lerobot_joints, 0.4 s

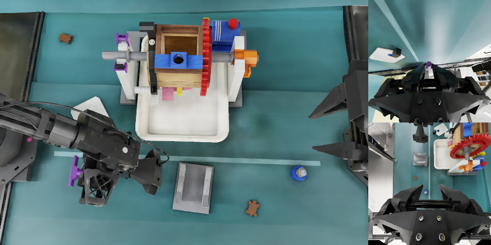R joints 9 -44 42 -6 57 11, -18 -219 253, 1 57 -82, 100 -1 1, 50. L joints -10 16 26 -9 84 -3, -72 234 62, -5 59 -81, -100 4 9, 15. Camera -176 0 785, 30 2 -95, 3 -100 -1
{"right_j1.pos": 9.4, "right_j2.pos": -44.1, "right_j3.pos": 41.7, "right_j4.pos": -6.5, "right_j5.pos": 57.1, "right_j6.pos": 10.6, "right_grip.pos": 73, "left_j1.pos": -9.7, "left_j2.pos": 15.9, "left_j3.pos": 25.5, "left_j4.pos": -9.1, "left_j5.pos": 84.4, "left_j6.pos": -3.3, "left_grip.pos": 22}

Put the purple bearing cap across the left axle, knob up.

{"right_j1.pos": 9.4, "right_j2.pos": -44.1, "right_j3.pos": 41.7, "right_j4.pos": -6.5, "right_j5.pos": 57.1, "right_j6.pos": 10.6, "right_grip.pos": 74, "left_j1.pos": 7.3, "left_j2.pos": 1.8, "left_j3.pos": 16.9, "left_j4.pos": -21.6, "left_j5.pos": 92.1, "left_j6.pos": 7.5, "left_grip.pos": 0}
